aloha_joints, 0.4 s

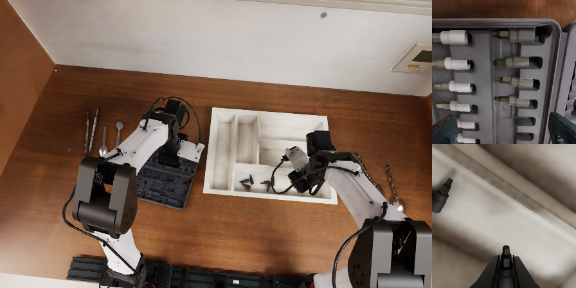R joints 4 98 62 -46 0 -31, 322 -224 60, 11 2 -99, 56 -83 5, 11. L joints -10 111 80 -54 1 88, 367 187 57, 4 -4 -100, -99 13 -5, 68. Camera 58 35 845, 43 3 -90, 10 -99 2
[-0.172, 1.944, 1.390, -0.945, 0.019, 1.541, 0.73, 0.073, 1.718, 1.079, -0.806, -0.004, -0.536, 0.12]

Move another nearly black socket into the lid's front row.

[-0.158, 1.836, 1.376, -0.934, 0.270, 1.463, 0.73, 0.119, 1.743, 1.283, -0.984, -0.234, -0.414, 0.05]
